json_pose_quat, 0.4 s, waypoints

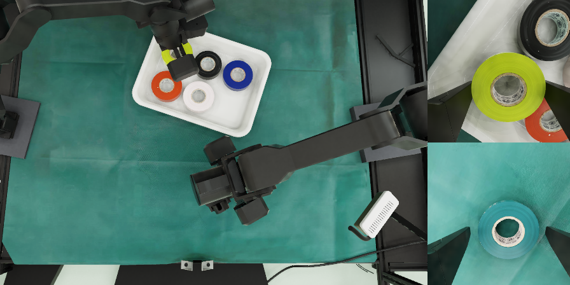R -134 -76 30, -7 11 -99, 88 47 -1, 85. L 180 54 40, 4 -11 -99, -92 -39 1, 72. Camera -161 -7 794, 16 -4 -99, 1 -100 4
{"right": {"position": [-0.134, -0.076, 0.030], "rotation": [0.058, -0.512, -0.857, -0.029], "gripper": 0.085}, "left": {"position": [0.180, 0.054, 0.040], "rotation": [0.035, 0.833, -0.550, 0.048], "gripper": 0.072}}

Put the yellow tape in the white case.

{"right": {"position": [-0.134, -0.076, 0.018], "rotation": [0.059, -0.510, -0.858, -0.028], "gripper": 0.084}, "left": {"position": [0.181, 0.054, 0.023], "rotation": [0.036, 0.833, -0.550, 0.048], "gripper": 0.063}}
